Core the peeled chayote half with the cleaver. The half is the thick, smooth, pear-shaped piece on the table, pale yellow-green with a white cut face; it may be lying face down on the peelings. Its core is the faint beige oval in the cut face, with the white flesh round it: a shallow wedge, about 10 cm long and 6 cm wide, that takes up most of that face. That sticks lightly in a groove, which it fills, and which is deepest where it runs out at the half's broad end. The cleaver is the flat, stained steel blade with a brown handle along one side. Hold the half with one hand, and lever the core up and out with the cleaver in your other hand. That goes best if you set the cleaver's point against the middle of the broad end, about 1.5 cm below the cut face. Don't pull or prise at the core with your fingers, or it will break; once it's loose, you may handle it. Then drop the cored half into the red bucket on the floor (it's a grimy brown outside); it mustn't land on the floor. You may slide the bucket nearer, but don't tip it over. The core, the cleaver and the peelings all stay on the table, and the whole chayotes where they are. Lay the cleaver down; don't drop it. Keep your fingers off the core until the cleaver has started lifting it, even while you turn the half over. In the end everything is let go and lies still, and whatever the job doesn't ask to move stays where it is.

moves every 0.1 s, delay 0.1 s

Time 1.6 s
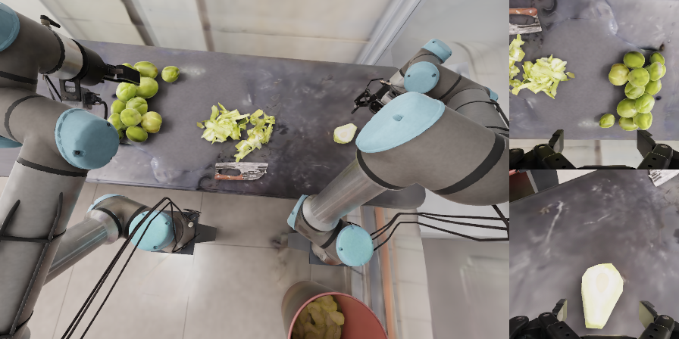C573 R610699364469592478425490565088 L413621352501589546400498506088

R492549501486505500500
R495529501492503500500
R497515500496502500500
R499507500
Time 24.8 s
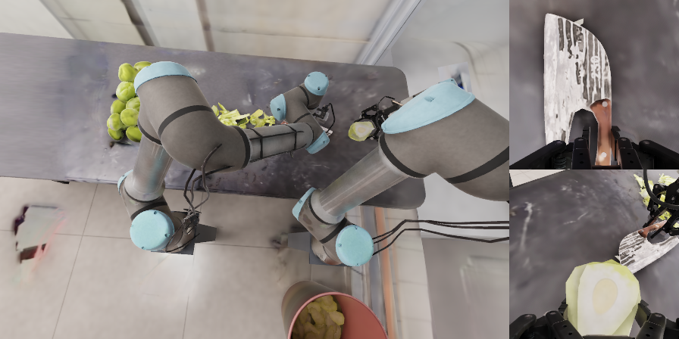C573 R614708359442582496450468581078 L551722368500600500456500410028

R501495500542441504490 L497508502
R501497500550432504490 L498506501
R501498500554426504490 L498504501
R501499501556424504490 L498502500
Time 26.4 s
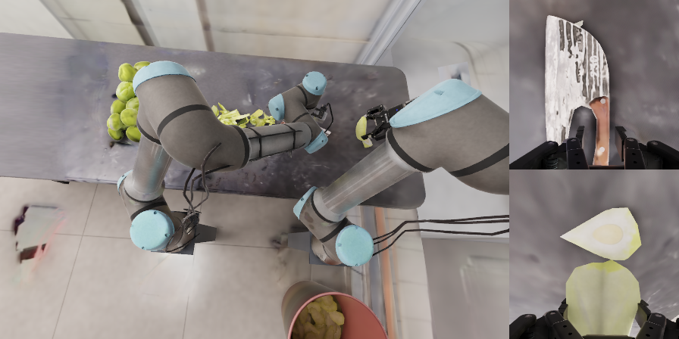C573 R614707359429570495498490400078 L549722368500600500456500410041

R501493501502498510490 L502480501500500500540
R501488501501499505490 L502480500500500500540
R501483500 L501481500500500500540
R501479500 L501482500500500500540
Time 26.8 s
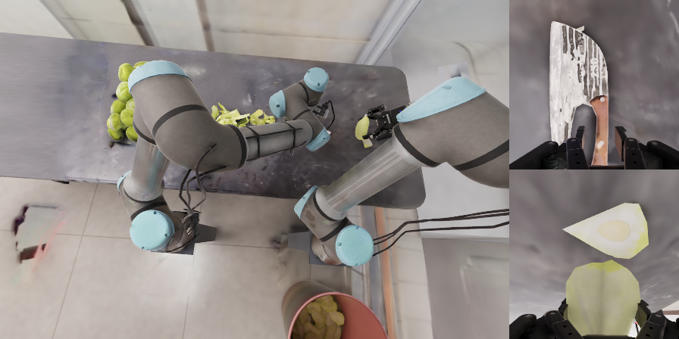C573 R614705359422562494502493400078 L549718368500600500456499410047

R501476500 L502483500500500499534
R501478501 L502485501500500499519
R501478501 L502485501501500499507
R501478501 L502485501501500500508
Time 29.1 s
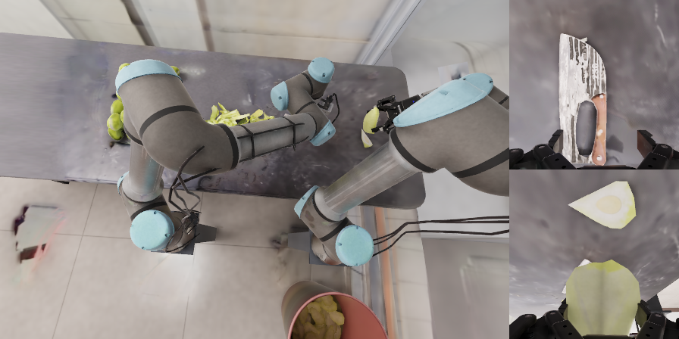C573 R616690359422562496501494400078 L550708368500600500456500410088

R585507451500520493490
R604508432499526490490
R584507442499521492490
R593508427498525491490
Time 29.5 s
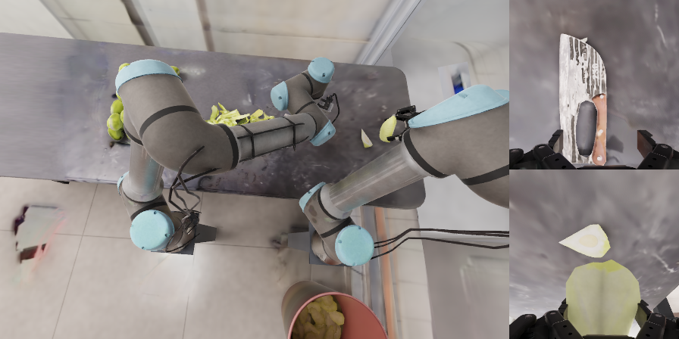C573 R634692349425566507485494401078 L550708368500600500456500410088

R598508409497528490490
R579507423497523492490
R585508403496527490490
R586508384495531489490
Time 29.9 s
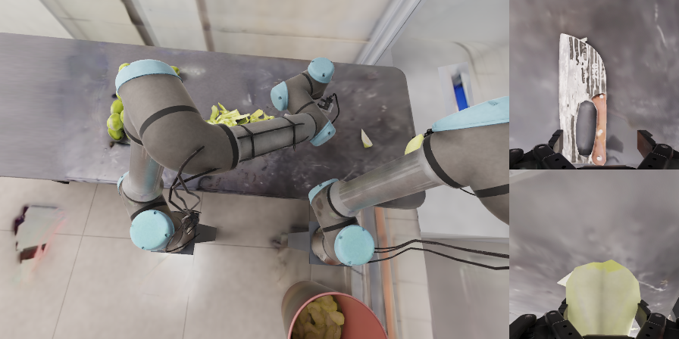C573 R656693330434572521464494407078 L550708368500600500456500410088

R567507403495525491490
R567507384494529491490
R562507369493532491490
R546506393494526493490
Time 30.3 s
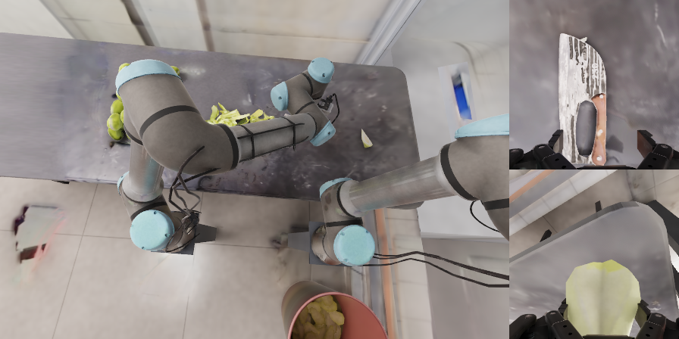C573 R674695305446578532443495418078 L550708368500600500456500410088

R542506379493529492490
R533506371492530492490
R523505397493523494490
R517505391492525494490
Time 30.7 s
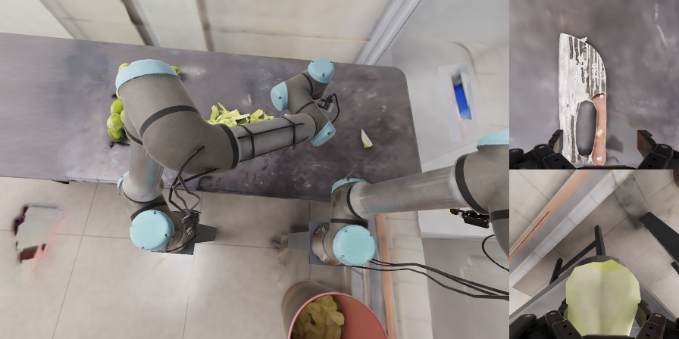C573 R686697276460583539425495434078 L550708368500600500456500410088

R509504393492524495490
R504504395492524495490
R499503405493521496490
R497503427495517497490
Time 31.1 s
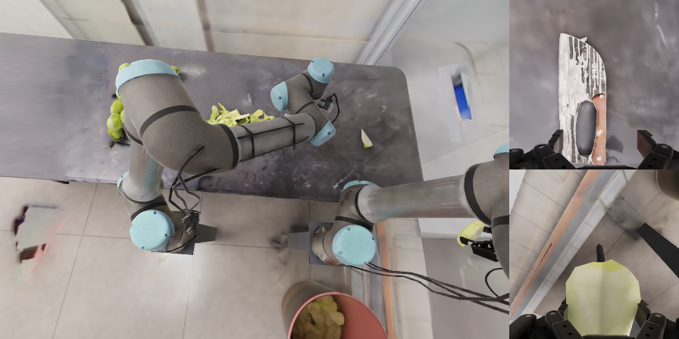C573 R689698250472587540413495451078 L550708368500600500456500410088

R496502452496511498490
R497501472498506499490
R498501486499503500490
R498500494
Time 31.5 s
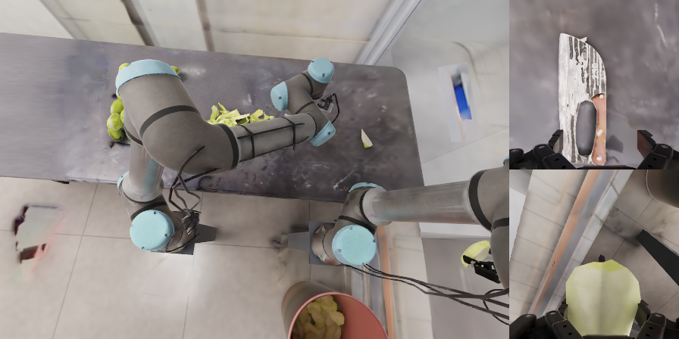C573 R688698236479589540408495461078 L550708368500600500456500410088

R499500497
hold
hold
hold
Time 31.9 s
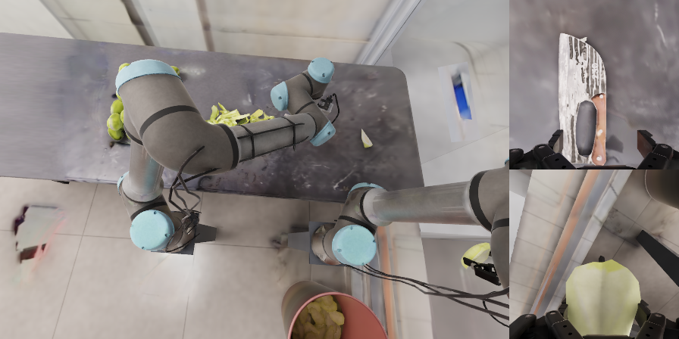C573 R688698235479589540408495462078 L550708368500600500456500410088

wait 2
R500501496499501500490
R498505482498504499490
R494510460497510498490
R488516434495516498490
R479521408492522497490
R466526385490528497490
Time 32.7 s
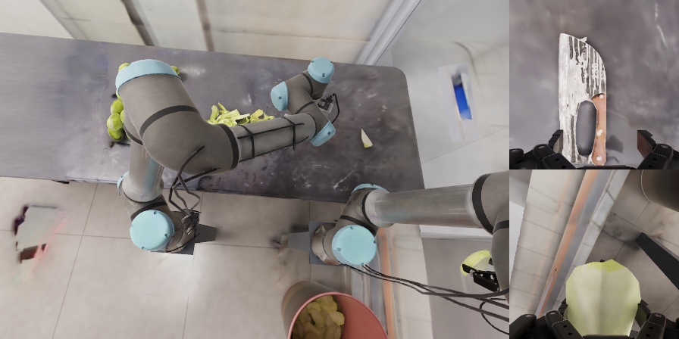C573 R687700226482590539405495468078 L550708368500600500456500410088

R470521405491523498490
R456523393490527498490
R440525384488531499490
R448520406491526499490
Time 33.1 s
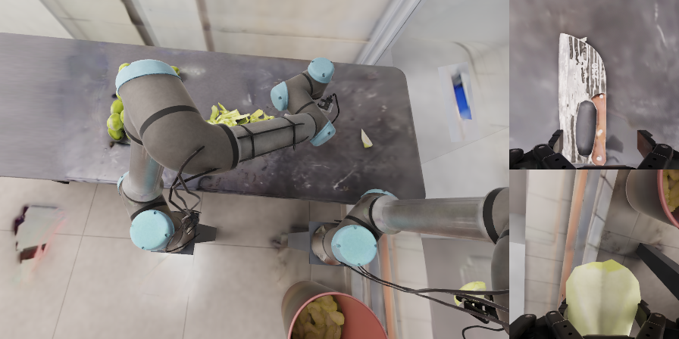C573 R679706201492594534401495490078 L550708368500600500456500410088

R430523396489531500490
R412525392488534500490
R425520414490528500490
R406521410488532501490
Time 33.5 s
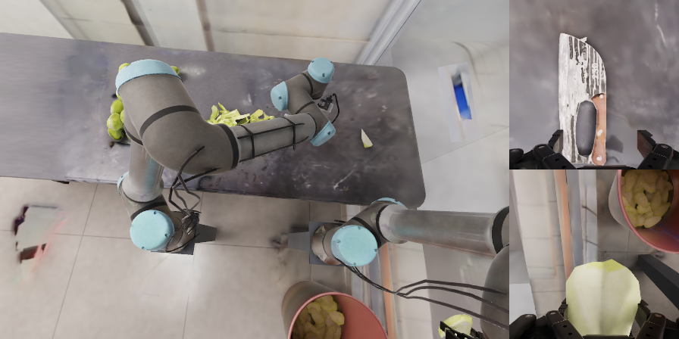C573 R663711175500596527401496516078 L550708368500600500456500410088

R391521413487535503490
R410516433490528503490
R395517435489531504490
R387516443489532504490
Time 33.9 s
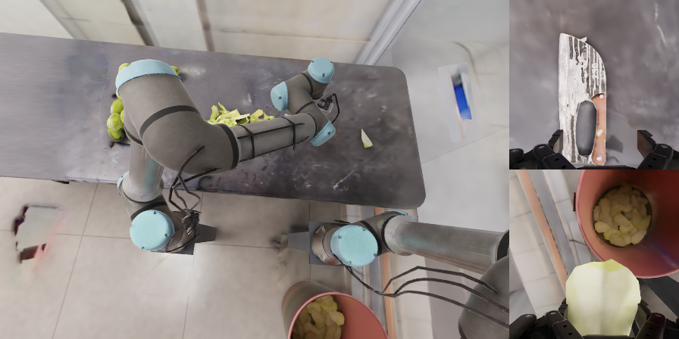C573 R640716155504598517409497541078 L550708368500600500456500410088

R409513457491526504490
R402512463491527504490
R402511471492527505490
R402510477492526505490
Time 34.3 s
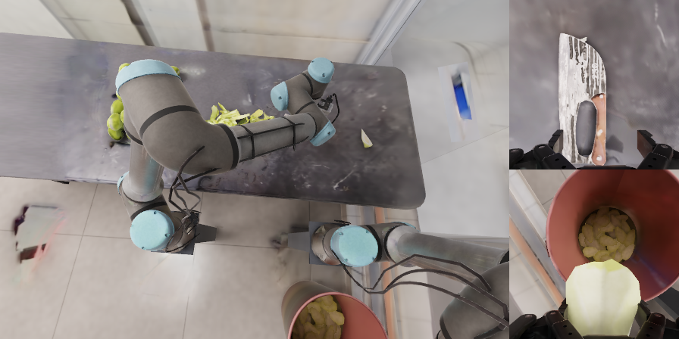C573 R616719143504600508421498562078 L550708368500600500456500410088

R412509483493524505490
R432506489495518504490
R455504494496512502490
R474502498498507501490
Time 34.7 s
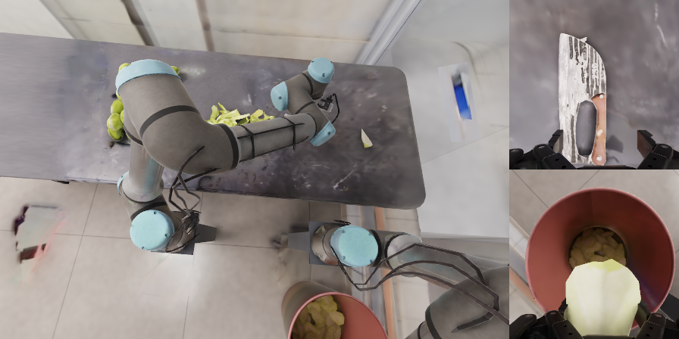C573 R595722138501600502435499576078 L550708368500600500456500410088

R486501499499504501490
R494501500
R497500500
hold
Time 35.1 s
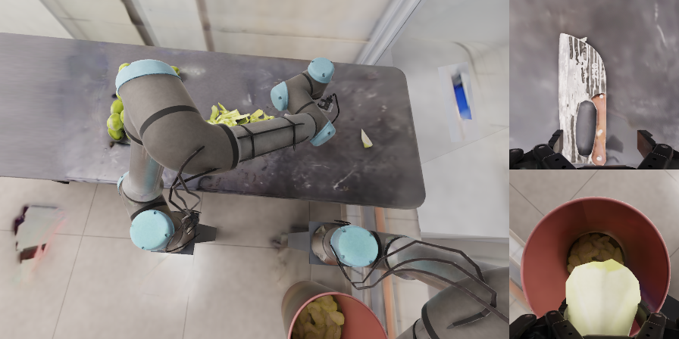C573 R590722138500600501438500579078 L550708368500600500456500410088

hold
hold
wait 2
R501500500500500500514
R501500500500500500510
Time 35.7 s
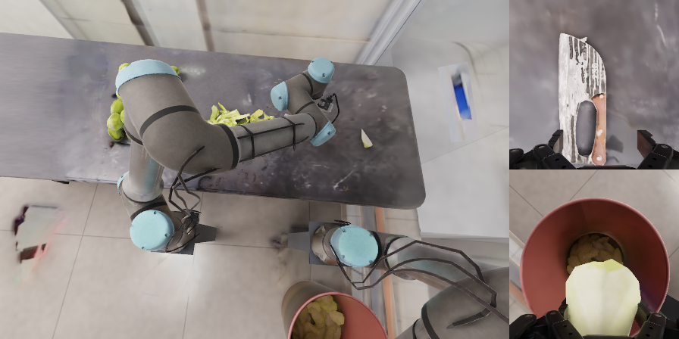C573 R589722138500600501439499579078 L550708368500600500456500410088

R501500500500500500510
R501500500500499500510
R500500500500499500510
hold
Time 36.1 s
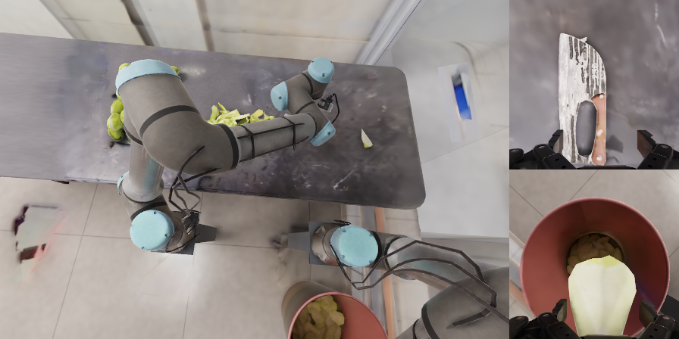C573 R590722138500600501439499579088 L550708368500600500456500410088

hold
hold
hold
hold
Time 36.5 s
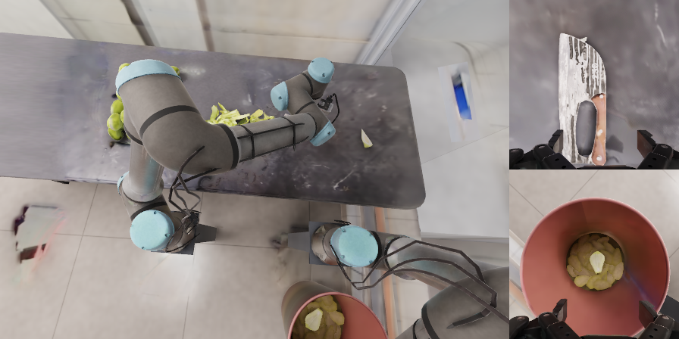C573 R590722138500600501438499579087 L550708368500600500456500410088

hold
hold
hold
hold
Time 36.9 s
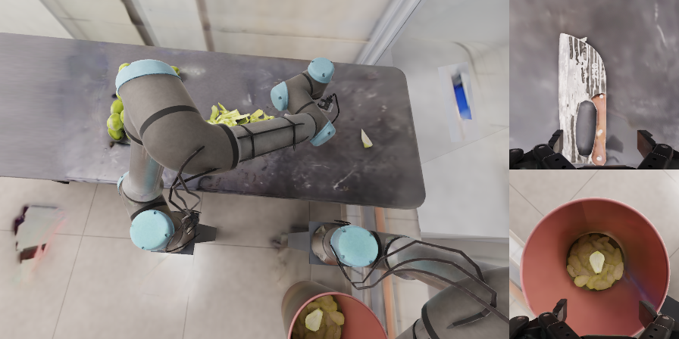C573 R590722138500600501438499579087 L550708368500600500456500410088

hold
hold
hold
hold
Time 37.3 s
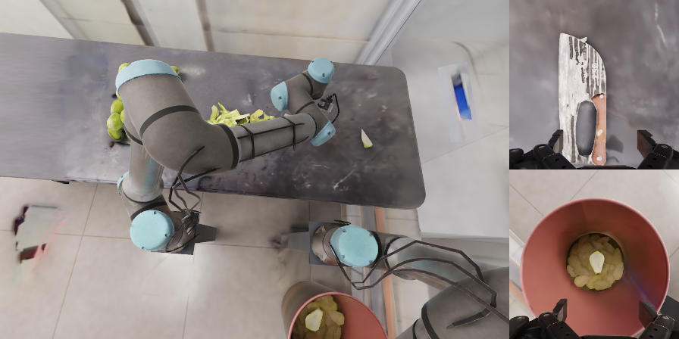C573 R589722138500600501438499579087 L550708368500600500456500410088

hold
hold
hold
hold
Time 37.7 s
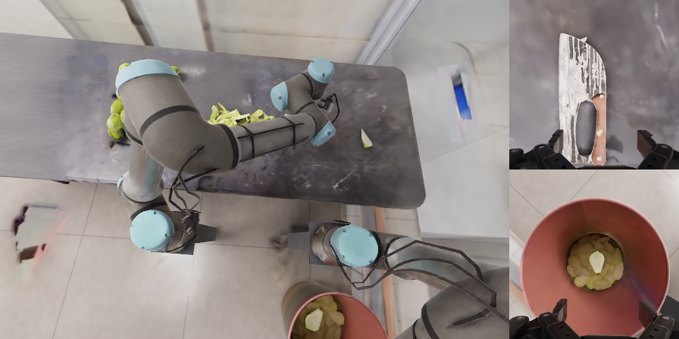C573 R589722138500600501438499579087 L550708368500600500456500410088

done
